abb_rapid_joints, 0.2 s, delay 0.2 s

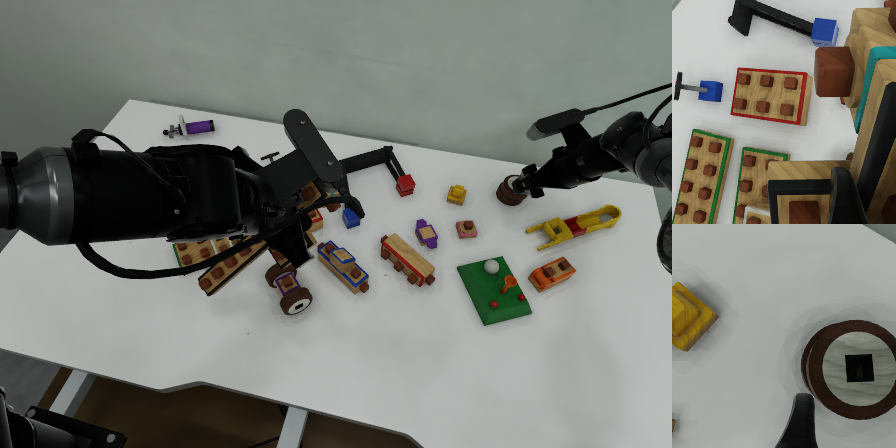R joints -3 149 -118 28 41 -56, 578 -272 75, 42 27 -87, 55 -84 1, 67. L joints -43 89 -51 40 33 -26, 310 95 233, 56 -9 -82, -63 -69 -35, 31. Camera 21 -22 643, 56 12 -82, 21 -98 0
T_ROB_R: MoveAbsJ [-2.6,149.4,-117.7,27.8,41.1,-55.7], vmax, fine, tool0;
T_ROB_R: g_MoveTo 67.2;
T_ROB_L: MoveAbsJ [-42.7,89.1,-51.2,39.8,32.7,-26.4], vmax, fine, tool0;
T_ROB_L: g_MoveTo 31.2;

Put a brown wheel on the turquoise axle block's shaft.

T_ROB_R: MoveAbsJ [-2.4,149.3,-117.7,28.3,40.7,-56.0], vmax, fine, tool0;
T_ROB_R: g_MoveTo 66.8;
T_ROB_L: MoveAbsJ [-42.6,88.1,-47.6,52.0,29.0,-15.7], vmax, fine, tool0;
T_ROB_L: g_MoveTo 0.0;
